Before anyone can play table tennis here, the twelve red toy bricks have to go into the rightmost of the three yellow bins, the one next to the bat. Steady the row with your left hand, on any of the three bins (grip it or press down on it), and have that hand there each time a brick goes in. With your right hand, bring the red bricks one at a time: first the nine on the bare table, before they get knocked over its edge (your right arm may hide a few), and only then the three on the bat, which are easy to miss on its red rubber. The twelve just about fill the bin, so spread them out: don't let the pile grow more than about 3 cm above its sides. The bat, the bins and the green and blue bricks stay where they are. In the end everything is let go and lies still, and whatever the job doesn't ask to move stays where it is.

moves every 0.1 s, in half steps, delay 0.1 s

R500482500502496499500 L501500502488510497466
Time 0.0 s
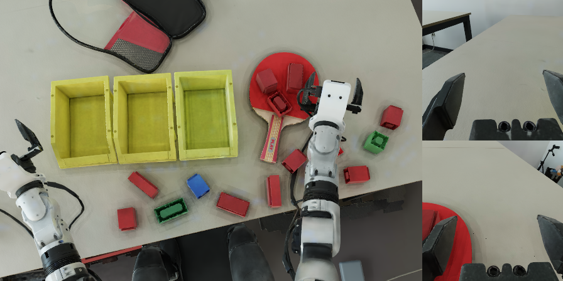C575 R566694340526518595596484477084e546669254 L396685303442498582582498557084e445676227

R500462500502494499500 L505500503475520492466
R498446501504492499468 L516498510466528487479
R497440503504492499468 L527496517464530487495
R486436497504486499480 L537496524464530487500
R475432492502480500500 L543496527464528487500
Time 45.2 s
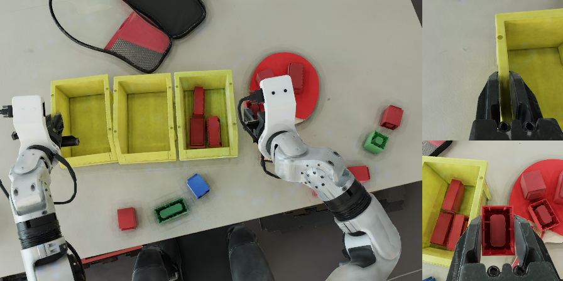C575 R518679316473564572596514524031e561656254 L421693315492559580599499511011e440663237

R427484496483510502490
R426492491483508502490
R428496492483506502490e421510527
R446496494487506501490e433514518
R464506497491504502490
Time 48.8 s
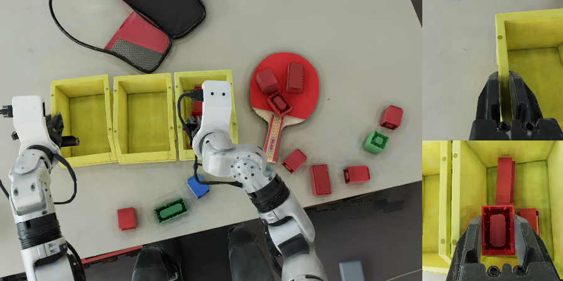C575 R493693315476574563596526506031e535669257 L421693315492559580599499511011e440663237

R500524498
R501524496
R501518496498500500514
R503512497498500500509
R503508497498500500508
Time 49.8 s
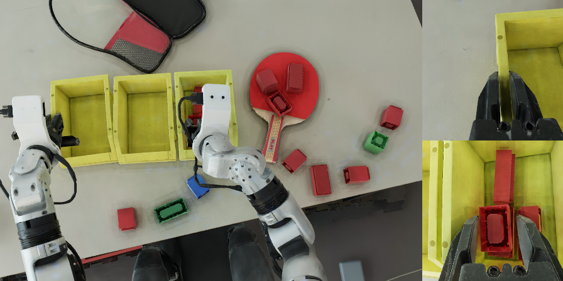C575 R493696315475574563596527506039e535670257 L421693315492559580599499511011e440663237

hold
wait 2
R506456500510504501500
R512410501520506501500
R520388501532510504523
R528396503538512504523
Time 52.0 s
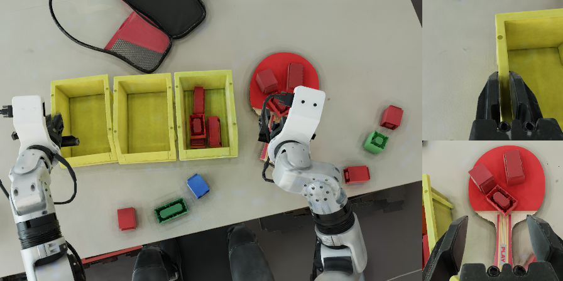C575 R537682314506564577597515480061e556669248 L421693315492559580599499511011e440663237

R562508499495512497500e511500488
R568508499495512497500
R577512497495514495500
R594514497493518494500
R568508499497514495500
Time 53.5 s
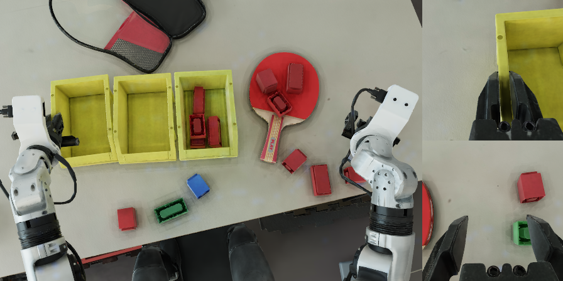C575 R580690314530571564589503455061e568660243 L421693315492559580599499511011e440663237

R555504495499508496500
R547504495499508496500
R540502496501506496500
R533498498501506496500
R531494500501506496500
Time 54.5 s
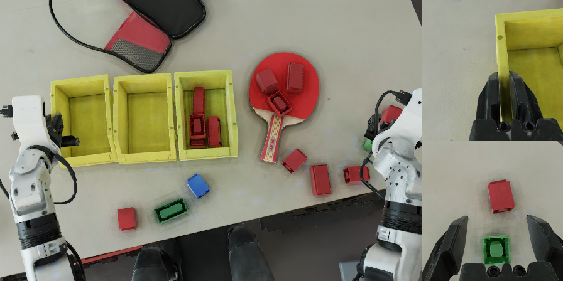C575 R592692313535571561587500450061e570657243 L421693315492559580599499511011e440663237

R513492499
R511492499
R510490501
R510490501
R508494500
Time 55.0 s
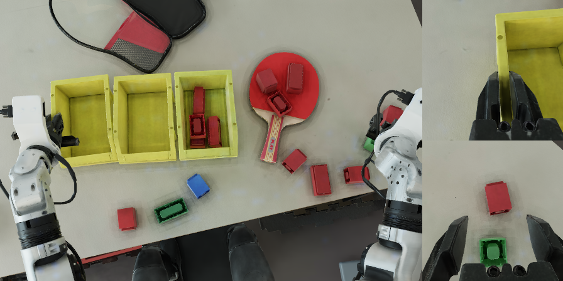C575 R593692313536571561586500450061e570657244 L421693315492559580599499511011e440663237

R504496499
R502496500
hold
hold
hold
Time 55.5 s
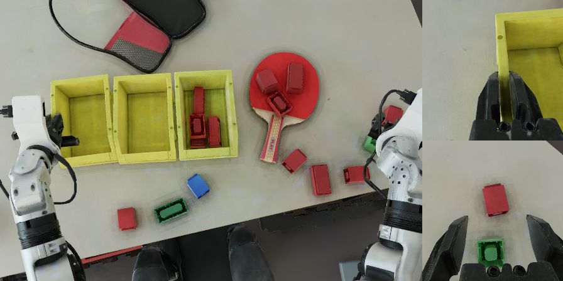C575 R594692313536570561586500449061e570657243 L421693315492559580599499511011e440663237

R500498500511488497500
R500498502520478493500
R499494506529470491500
R493486511534468490500
R492486508534470488500
R490488506536472489500
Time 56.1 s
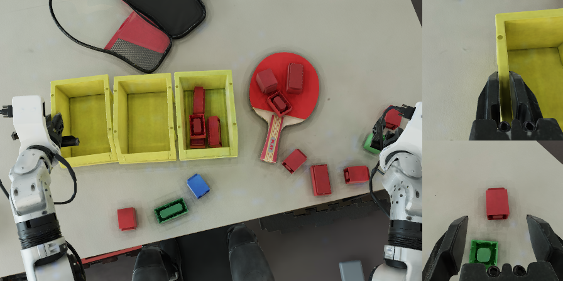C575 R594692313528558576593501464061e573659236 L421693315492559580599499511011e440663237

R485486500534490488500
R485484494532506488500
R482484491521524491500
R486484488510536494500
R486492484500542500500
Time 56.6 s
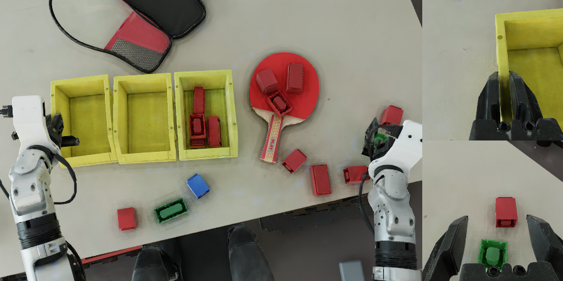C575 R591690312530540587594501467061e572664229 L421693315492559580599499511011e440663237

R485500480497544505500
R483504477494544509500
R482506475493542511500
R478510472491540512500
R479512470491540512500
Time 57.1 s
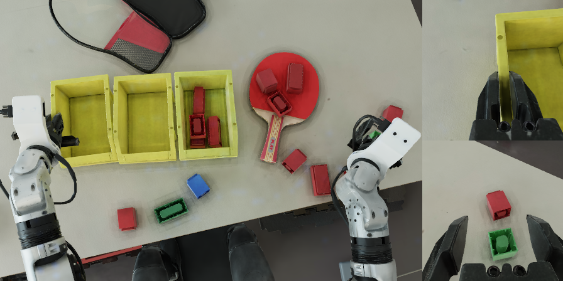C575 R588688309557542571577502436061e566670232 L421693315492559580599499511011e440663237

R477512469488540514500
R477512469488540515500
R475512469488538515500
R475512467488538515500
R473514468490538516500
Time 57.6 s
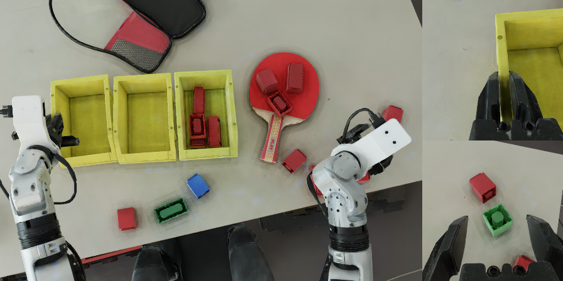C575 R584689303571551550556504417061e559674237 L421693315492559580599499511011e440663237

R473514468489538518500e440518532
R473514468489540518500e395524539
R476512463486540513500
R484508459485540509500
R490502460486536505500
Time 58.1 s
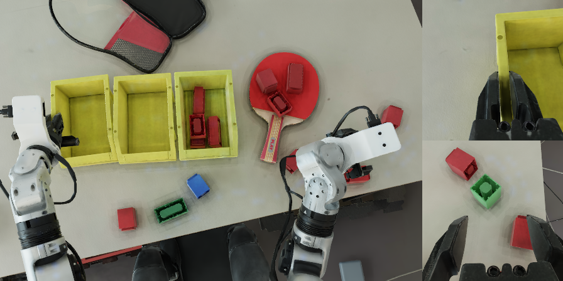C575 R577691298572564525528506404061e542678246 L421693315492559580599499511011e440663237

R486502474491526504500
R487500480492518500500
R483498487496512499500
R477498492496508499500
R479496495498508500500
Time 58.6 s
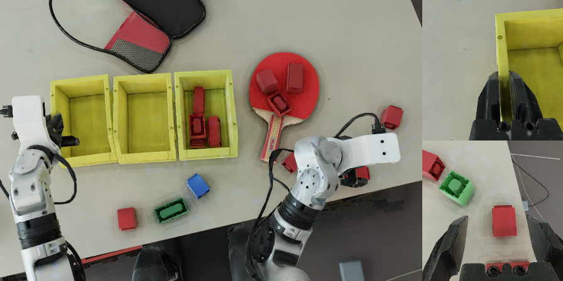C575 R576692290573569503504500400061e530676250 L421693315492559580599499511011e440663237

R478494496500508500500
R476494496500508500500
R479492501
R484492506
R487490511501494496500e483492504
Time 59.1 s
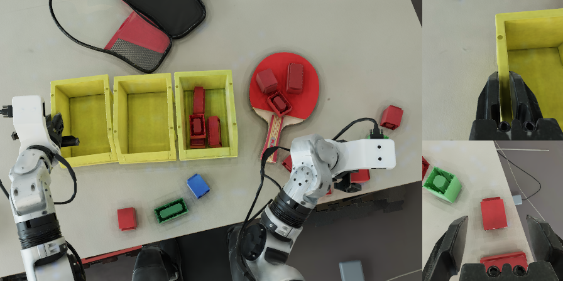C575 R574693287571570495495499400061e525675251 L421693315492559580599499511011e440663237

R486490515503494497500e483492504
R486492513501492496500
R488492514501492496500
R488492514500492498500
R494496509
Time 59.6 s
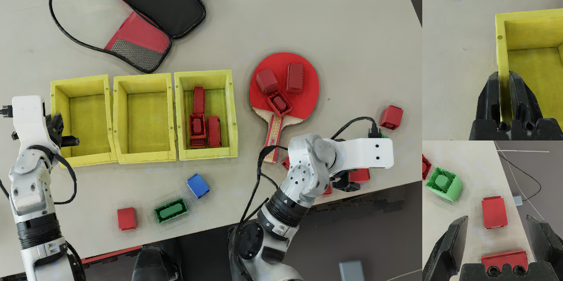C575 R573692288572569496496499400061e524674251 L421693315492559580599499511011e440663237

R495498505
R497498503
hold
hold
hold
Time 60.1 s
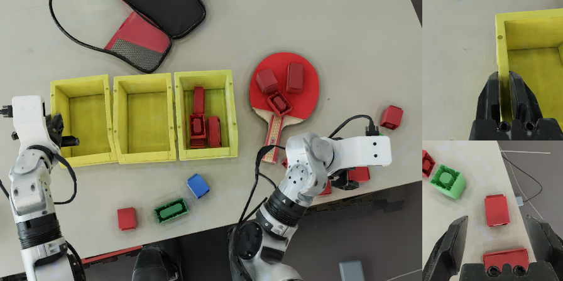C575 R573691289572569497497499400061e524674251 L421693315492559580599499511011e440663237

hold
R513524499500494506500
R523548500501488513500
R528558497500486515500
R523552498498488514500
R519542497499490512500e504500501
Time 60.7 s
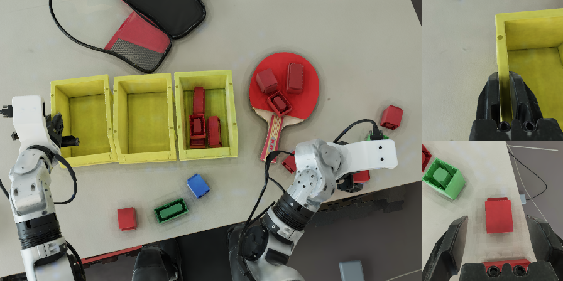C575 R576698289569573502504499400061e526675250 L421693315492559580599499511011e440663237

R517538496499492510500e501498502
R513526491497498505460
R510512492498500501460
R506506493498502500460
R505502495500500500470
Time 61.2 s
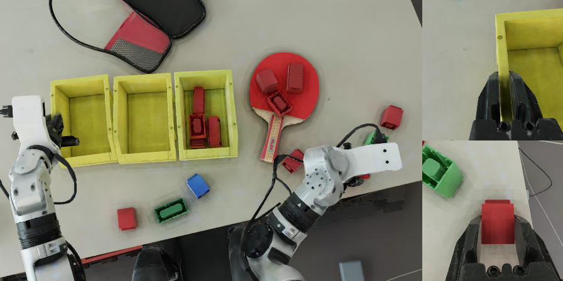C575 R578703289565576505509499400031e527675250 L421693315492559580599499511011e440663237

R505502495500502500470
R503502495500502500470
R493464504500496500490
R480426513498488500490
R460422529499478498490
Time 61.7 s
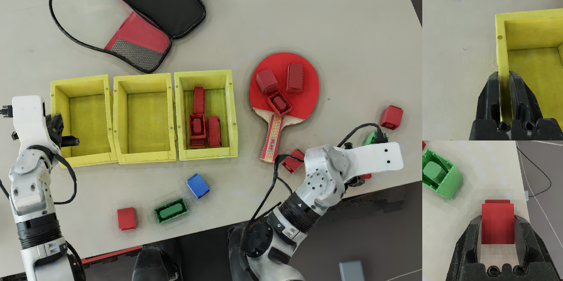C575 R578700289565576506510499401031e526675251 L421693315492559580599499511011e440663237

R447440538499470498490
R452466533499474498490e465476516
R446472540499470498490e464474513
R442478541495468495490
R454484534495474495490
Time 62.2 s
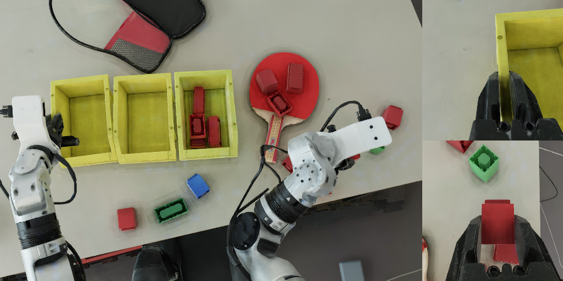C575 R568690297563575517528498404031e520669255 L421693315492559580599499511011e440663237

R446482542497470495490
R438480548499466498490
R444482541499470498490
R442482541499470498490
R435480545499466498490
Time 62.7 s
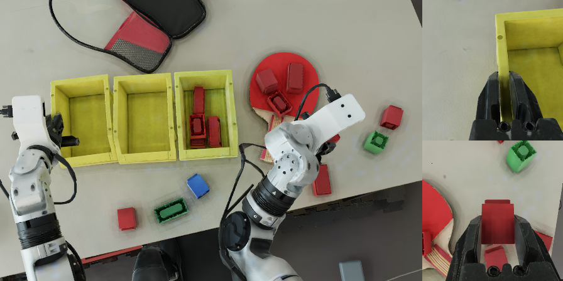C575 R557687304561574527547494412031e517667256 L421693315492559580599499511011e440663237

R442482541499470498490e478478507
R440482540499468498490e478478507
R434482539497466495490
R446486532497472495490
R438484534499470496490
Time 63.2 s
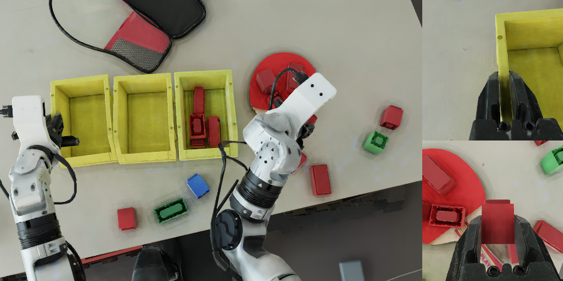C575 R546684312555574539565492424031e513663258 L421693315492559580599499511011e440663237

R428480537499466498490
R440482532499470498490
R437482529499468498490
R430480532499466496490
R437480527500470498490
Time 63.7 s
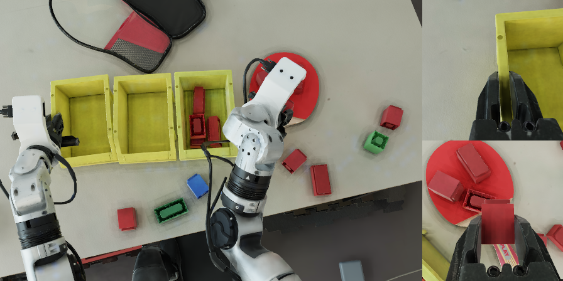C575 R534681318548574547578488439031e512660259 L421693315492559580599499511011e440663237

R433482526499468498490
R427480527499466498490
R439482521500472500490
R435486520500470500490
R426484522500466498490
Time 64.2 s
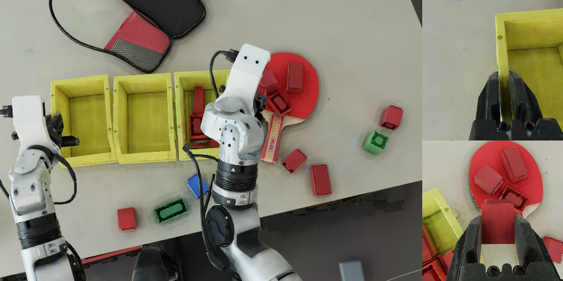C575 R522679323539574555589486457031e511656260 L421693315492559580599499511011e440663237

R437484519500470498490
R436486517500470498490
R433486518500468500490
R442486516500472500490
R449498514498472500490
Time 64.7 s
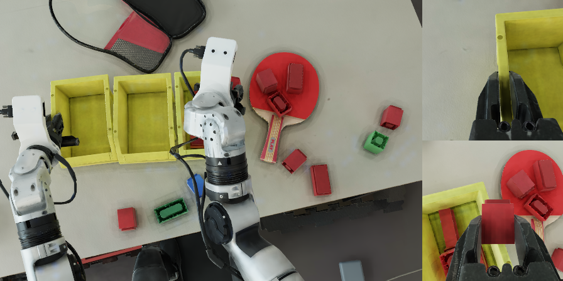C575 R509678326527574561596483478031e510652262 L421693315492559580599499511011e440663237

R451506512498472500490
R454504511500472500490
R465508508502478500490
R476510506502482500490
R484512504502486500490
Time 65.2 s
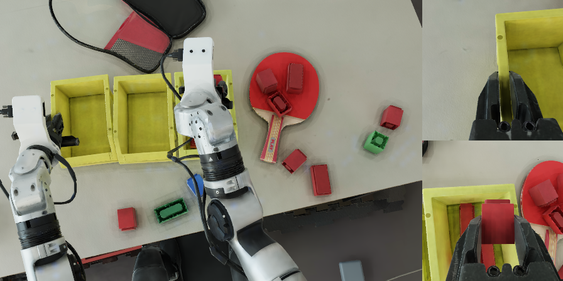C575 R502680328518575563598481495031e511650263 L421693315492559580599499511011e440663237

R489512503500488502490
R489508503501488502490
R491508504501490502490
R489510503502490500490
R493502504502492500490
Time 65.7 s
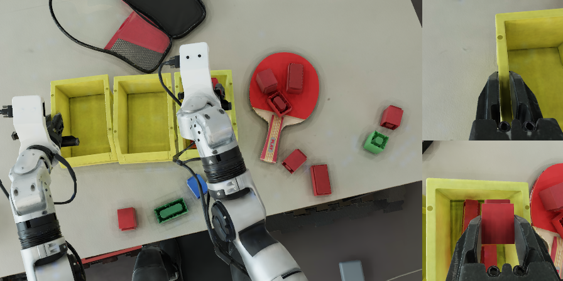C575 R500685328512576564598481504031e513652263 L421693315492559580599499511011e440663237

R493498504
R495496503
R496496501
R495492503
R497492503
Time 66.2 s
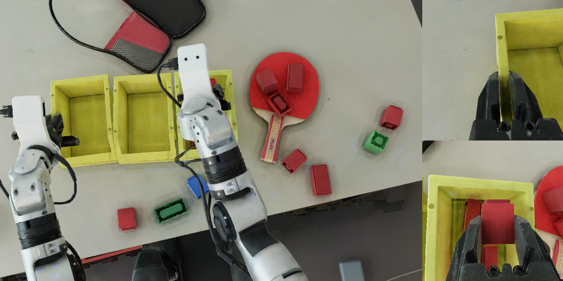C575 R499686328510576564598480508031e513652263 L421693315492559580599499511011e440663237

R497492503
R497494503
R498494501
hold
hold
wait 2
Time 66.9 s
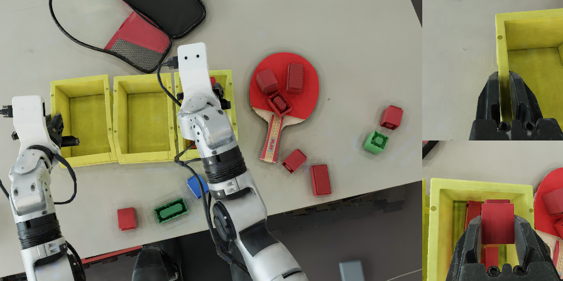C575 R499685329510575565598481507031e513652263 L421693315492559580599499511011e440663237

R502518499499500496490
R504534499500502492490
R507542498501502490490
R505542495500500492490
R505536497500500494490
R502530499
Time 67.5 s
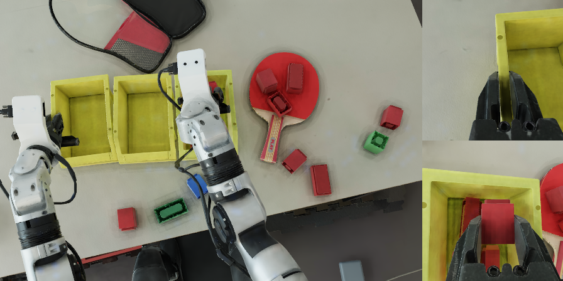C575 R500690329513575565597477506031e513654263 L421693315492559580599499511011e440663237

R503526497
R502522499
R503524497
R503526497
R502524499
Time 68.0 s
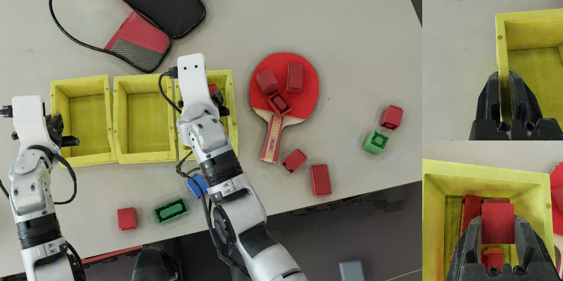C575 R500694329513575565597477506031e513655262 L421693315492559580599499511011e440663237

R501518496499500498514
R503512497499500498509
R502504500500500498507
R502504499
R502504499
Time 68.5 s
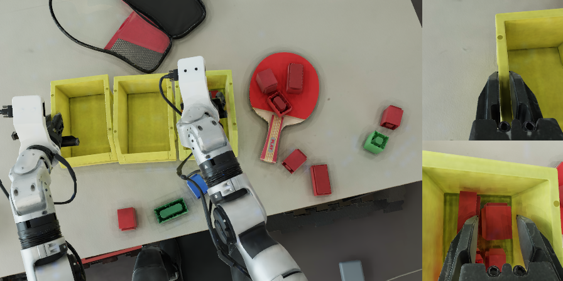C575 R500697328514575565597477507040e513655262 L421693315492559580599499511011e440663237

hold
R502506499
R502506499
R500506498
hold
